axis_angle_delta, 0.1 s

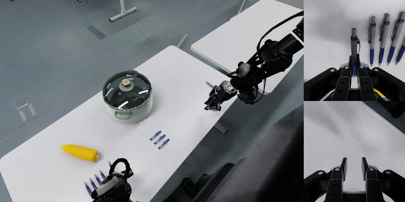R 311 -262 68, 23 17 -96, -61 80 0, 30. L 327 265 50, 34 -4 -94, 12 99 0, 8. Camera 166 219 725, 43 -36 -83, -64 -77 0

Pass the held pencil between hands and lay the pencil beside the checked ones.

right position: 0.3 -5.6 -0.3; rotation: 0.12 -0.17 -0.98 13.8; gripper: 3.0
left position: 0.4 1.6 -2.3; rotation: 0.01 0.00 1.00 7.4; gripper: 0.0
